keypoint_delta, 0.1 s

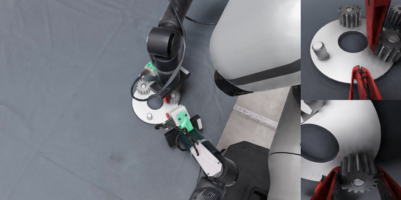R 68 783 311, 16 97 -17, 74 0 68, 42. L 58 797 251, -46 49 74, 85 0 53, 0. Camera 814, 0 93 36, 100 0 0

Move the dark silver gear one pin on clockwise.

R501494501510501510489501491 L500505501501503497501503497
